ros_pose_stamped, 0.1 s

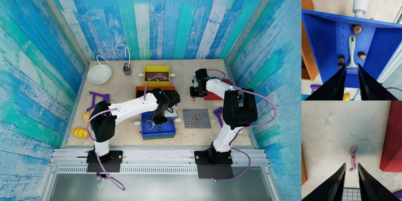R 398 -255 40, 29 1 -96, 4 -100 0, 25. L 186 -3 112, 0 0 -100, -98 -22 0, 25. Camera -108 22 852, 49 3 -87, 1 -100 -2
right_pose: {position: {x: 0.3983, y: -0.2554, z: 0.0395}, orientation: {x: -0.989, y: -0.020, z: -0.148, w: 0.004}}
right_gripper: {position: 0.0246}
left_pose: {position: {x: 0.1857, y: -0.0032, z: 0.1120}, orientation: {x: 0.780, y: -0.626, z: 0.003, w: 0.000}}
left_gripper: {position: 0.0253}

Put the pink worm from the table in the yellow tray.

right_pose: {position: {x: 0.4000, y: -0.2582, z: 0.0179}, orientation: {x: -0.991, y: -0.007, z: -0.132, w: 0.002}}
right_gripper: {position: 0.0241}
left_gripper: {position: 0.0241}
